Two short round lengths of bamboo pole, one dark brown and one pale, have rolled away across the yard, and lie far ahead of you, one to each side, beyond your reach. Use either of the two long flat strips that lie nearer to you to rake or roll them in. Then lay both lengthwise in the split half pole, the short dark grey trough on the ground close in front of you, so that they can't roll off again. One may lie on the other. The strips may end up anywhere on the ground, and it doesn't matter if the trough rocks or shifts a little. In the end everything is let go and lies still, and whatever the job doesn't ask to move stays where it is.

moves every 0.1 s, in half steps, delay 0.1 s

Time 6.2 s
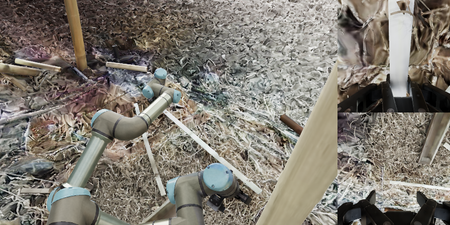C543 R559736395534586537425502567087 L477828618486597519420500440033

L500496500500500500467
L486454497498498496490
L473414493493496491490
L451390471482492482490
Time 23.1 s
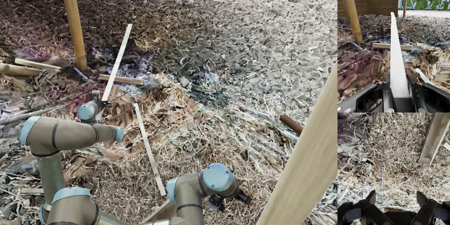C543 R559736395534586537425502567087 L405781578510552585599500489033

L513540686496498500490
L510552682494498501490
L507560668494498501490
L501562649
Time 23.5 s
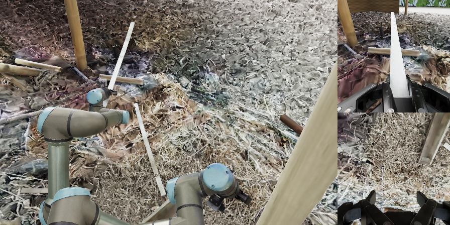C543 R559736395534586537425502567087 L408788611509555583599500490033

L500558623498500500490
L499550593
L500534556
L498516524
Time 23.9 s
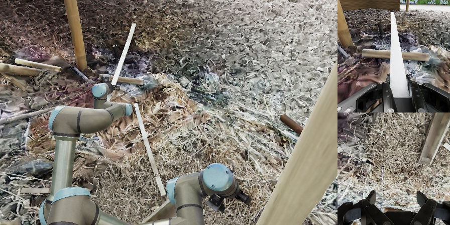C543 R559736395534586537425502567087 L408798633509556583599500490033

L498504504
hold
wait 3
L500508500494500501490
L502526500484500502490
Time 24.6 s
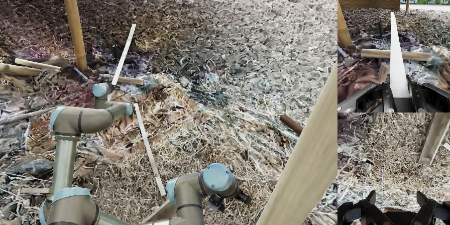C543 R559736395534586537425502567087 L408800634509556582599500490033

L504546500474500503490
L506556495468500503490
L507558491468500503490
L507540491476500502490
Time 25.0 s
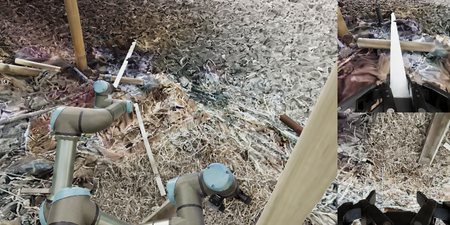C543 R559736395534586537425502567087 L408807634507569572599500490033

L506522495488500501490
L504510498
L504504500
L504504500
